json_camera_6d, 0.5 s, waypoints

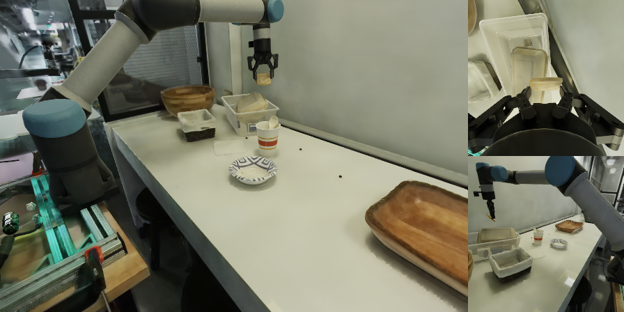R 136 -365 1100, 9 93 36, 99 -13 10, 65. Camera 418, -5 -89 -46
{"arm": {"position": [0.136, -0.365, 1.100], "rotation": [-0.145, -0.351, 0.925, 0.985, -0.134, 0.104], "gripper": 0.065}}

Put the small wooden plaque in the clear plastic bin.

{"arm": {"position": [0.042, -0.414, 1.209], "rotation": [-0.243, -0.436, 0.866, 0.969, -0.154, 0.195], "gripper": 0.024}}
